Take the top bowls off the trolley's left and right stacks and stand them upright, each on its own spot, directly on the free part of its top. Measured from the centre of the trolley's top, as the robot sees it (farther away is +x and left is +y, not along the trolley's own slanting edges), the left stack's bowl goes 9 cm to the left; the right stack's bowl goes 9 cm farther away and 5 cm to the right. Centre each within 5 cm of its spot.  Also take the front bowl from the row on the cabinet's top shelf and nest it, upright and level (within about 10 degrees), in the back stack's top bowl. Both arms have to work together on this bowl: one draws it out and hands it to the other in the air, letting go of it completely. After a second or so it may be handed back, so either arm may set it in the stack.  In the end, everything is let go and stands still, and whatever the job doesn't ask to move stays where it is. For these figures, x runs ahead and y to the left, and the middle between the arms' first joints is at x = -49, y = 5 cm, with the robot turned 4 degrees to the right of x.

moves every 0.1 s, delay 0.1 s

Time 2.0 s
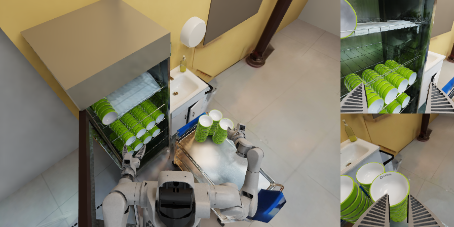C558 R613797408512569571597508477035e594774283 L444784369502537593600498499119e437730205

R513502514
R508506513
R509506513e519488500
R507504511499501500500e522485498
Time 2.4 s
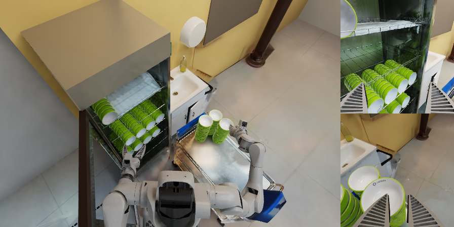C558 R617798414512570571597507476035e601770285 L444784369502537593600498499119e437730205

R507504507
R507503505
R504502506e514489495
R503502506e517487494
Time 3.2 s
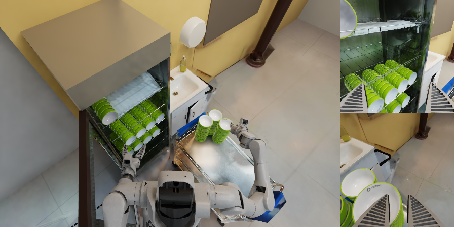C558 R621801418513570570597507475035e610763284 L444784369502537593600498499119e437730205

R502500502e508494497
hold
R499502500
R498502500
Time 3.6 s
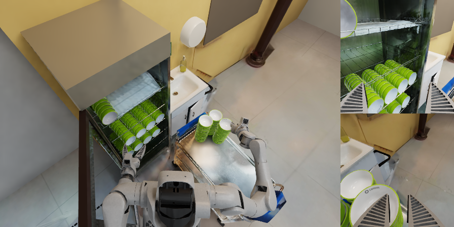C558 R622800419513570570597507475035e612761283 L444784369502537593600498499119e437730205

R498501500
hold
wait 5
R499512503
R499523505
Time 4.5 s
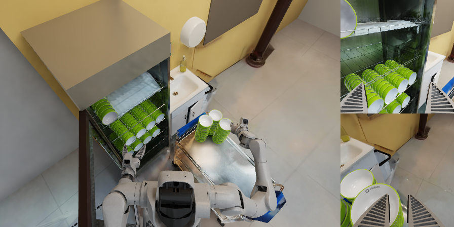C558 R621802419513570570597507475035e612761283 L444784369502537593600498499119e437730205

R501528506
R502528506
R502517503
R502505502500500500465
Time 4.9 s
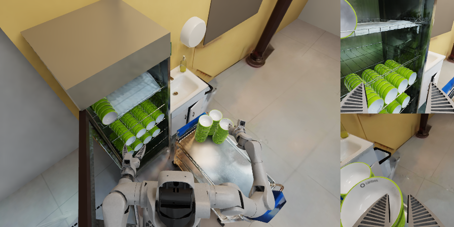C558 R620812421512571570597507475035e610763282 L444784369502537593600498499119e437730205

R502500501501500500465
R502499500501500499484
R502499500500500499489
R502499500500500499489
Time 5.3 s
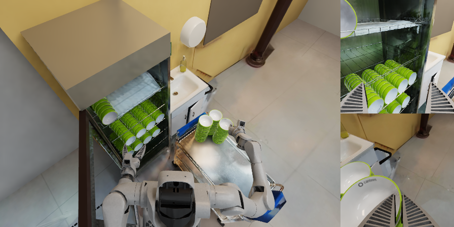C558 R620813421512570570597508476012e610763282 L444784369502537593600498499119e437730205

R503499500500501499489
R502491500
R500483500
R499470501
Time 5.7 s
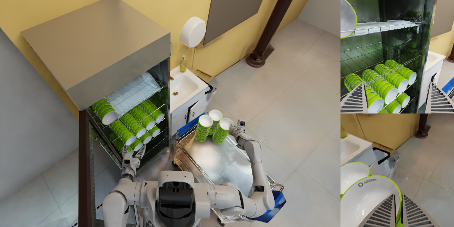C558 R621811421513570570597507475012e610763283 L444784369502537593600498499119e437730205

R500464501
R500475502
R500490502
R499498500
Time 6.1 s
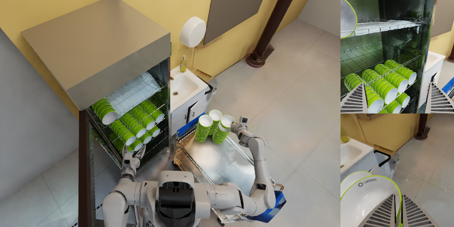C558 R621801421513570570597507475012e611762286 L444784369502537593600498499119e437730205

hold
hold
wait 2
R503499496
R507499492
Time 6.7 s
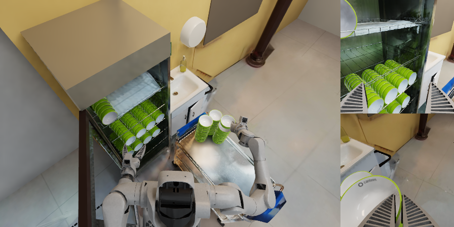C558 R621801421513570570597507475012e611761285 L444784369502537593600498499119e437730205

R512502482500502501490
R516504474499503501490
R517507469499503501490e506497470
R518507468499503500490e506495468
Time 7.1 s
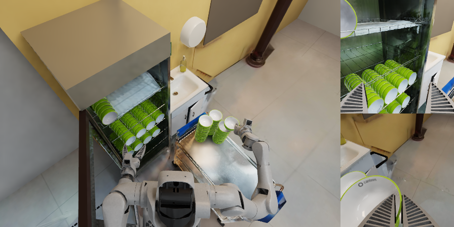C558 R627799414516569570596507471012e612761279 L444784369502537593600498499119e437730205

R518507468499503500490
R518507468499503500490
R518508468499503501490
R518509469499503500490
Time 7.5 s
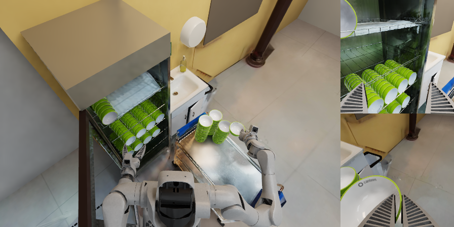C558 R634799404519569570594507468012e613760269 L444784369502537593600498499119e437730205

R513517476
R508525483499502500490
R505532491
R500538496499502501490
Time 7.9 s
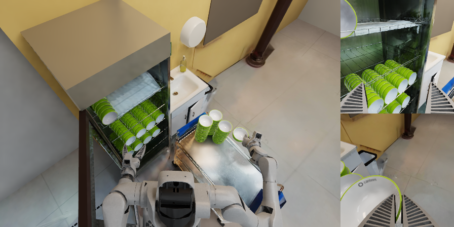C558 R640805395522570569593506464012e610761259 L444784369502537593600498499119e437730205

R499540497
R500538499500502501490
R501538499
R501538499500502500490
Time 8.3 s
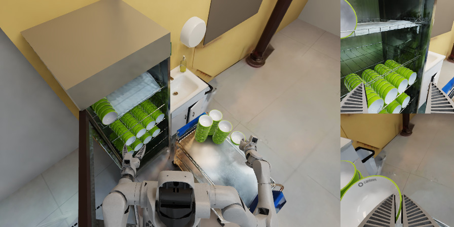C558 R640820394522570568592507462012e606763257 L444784369502537593600498499119e437730205

R501537499
R500537500501502500490
R501536501
R500537500500502501490
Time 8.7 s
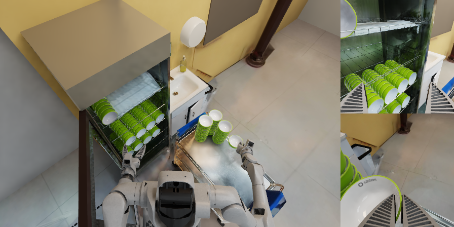C558 R641835393524570567591507460012e602766256 L444784369502537593600498499119e437730205

R501536501
R500536501501502500490
R501535501
R500536501500502500490
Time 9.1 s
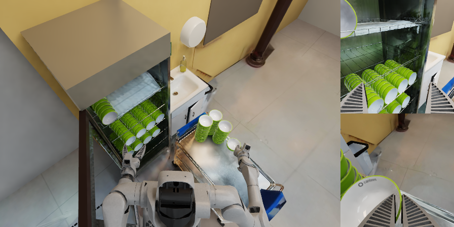C558 R641850393526570566590507458012e598769258 L444784369502537593600498499119e437730205

R500536502
R499536503501502500490
R500535502
R499535501501502501490
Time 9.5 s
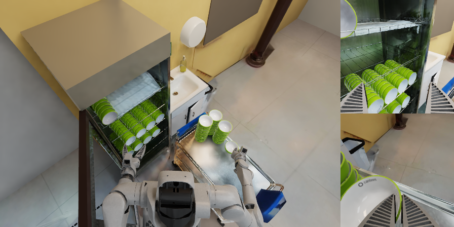C558 R641865393528570566589506456012e594773262 L444784369502537593600498499119e437730205

R499533502
R498531502
R499524503
R499519503
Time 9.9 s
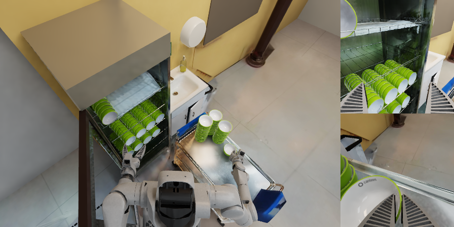C558 R641878393528570565588507454012e589776268 L444784369502537593600498499119e437730205

R498513503
R497510502
R497506501
R497504501
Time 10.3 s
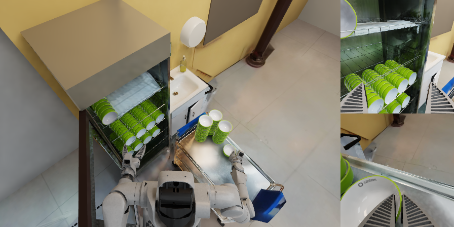C558 R642883393528570565588508454012e588777272 L444784369502537593600498499119e437730205

R497502501500499499525
R496501501500499499525
R497501501500499500521
R497501501
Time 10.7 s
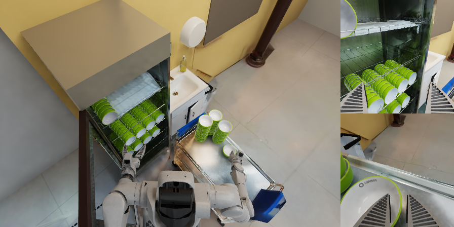C558 R642883393528570565588507454033e587777272 L444784369502537593600498499119e437730205

R497501500
R498501500
hold
R499487496
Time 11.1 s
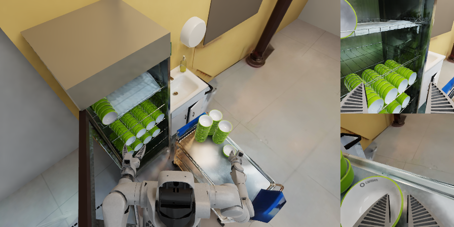C558 R641883393528570566589507454034e587777271 L444784369502537593600498499119e437730205

R499473493
R500461486e508493467
R498457483e507491465
R496476486
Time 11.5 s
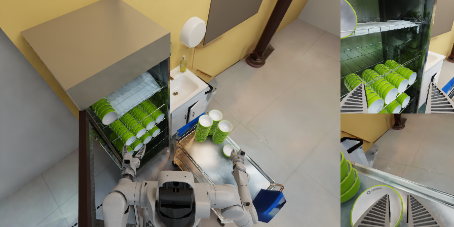C558 R641870392528569566589507454034e590775264 L444784369502537593600498499119e437730205

R497496491
R501502496
R502500498
R502500498
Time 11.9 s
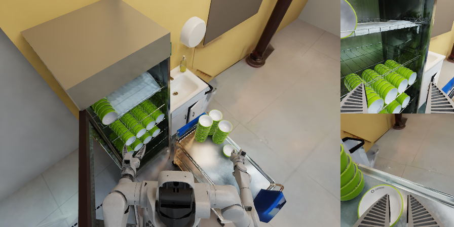C558 R640867389528570566589507455034e590774259 L444784369502537593600498499119e437730205

R502500498
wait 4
R493492501500499500500
R486484502500497500500
R473471503500493500500
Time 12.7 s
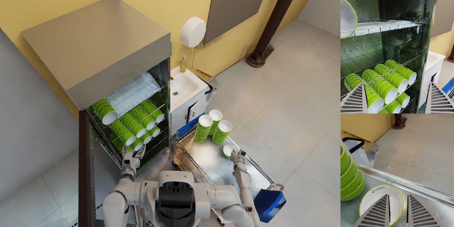C558 R638865389527570566589507455034e591773258 L444784369502537593600498499119e437730205

R464462503500491500500
R459457503500490500500
R459457502499490499500
R459457502499490499500
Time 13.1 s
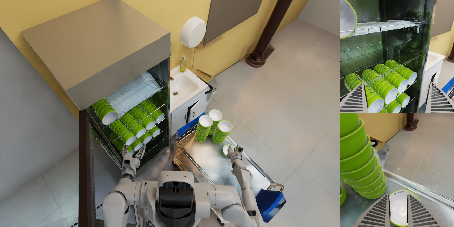C558 R627852391520570569593508464034e594770253 L444784369502537593600498499119e437730205

R458457503500490500500
R459457504500490500500
R460457505500490500500
R463456514500490500500
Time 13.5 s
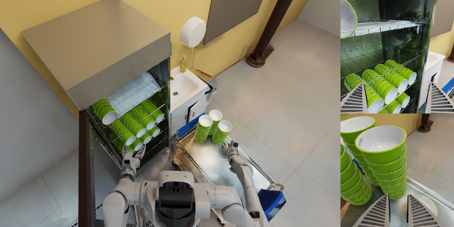C558 R608832393510570570597508479034e598767252 L444784369502537593600498499119e437730205

R466455522501490499500e504506531
R470453529501490499500e505507541
R470452531501491500500
R473450534502492499500
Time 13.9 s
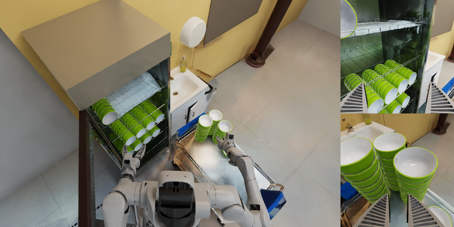C558 R595816400500571570599508492034e602768263 L444784369502537593600498499119e437730205

R471451534502491499500
R477461527501493500500e522483540
R486470522501495500500e527477527
R498484513
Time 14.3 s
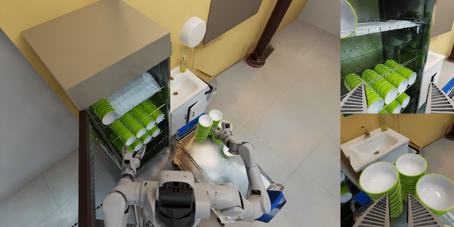C558 R584800411492571570600509503034e606766280 L444784369502537593600498499119e437730205

R501493506
hold
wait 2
R498502508
R498503515
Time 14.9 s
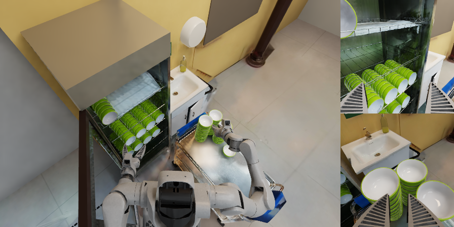C558 R583798413491571570600508504034e610763284 L444784369502537593600498499119e437730205

R500502527e505492519
R499502536e505490526
R502503538
R501505536
